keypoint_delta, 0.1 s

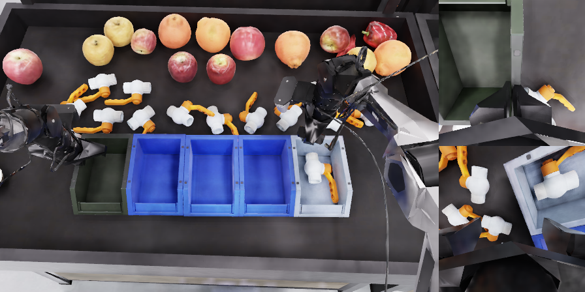R 217 723 455, 5 98 18, -38 19 -90, 85. L -309 768 380, 1 99 15, -100 1 1, 2. Camera 845, 1 88 48, 100 -1 0

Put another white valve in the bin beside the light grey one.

R513505552513510482449494509 L500504498502500500493500500
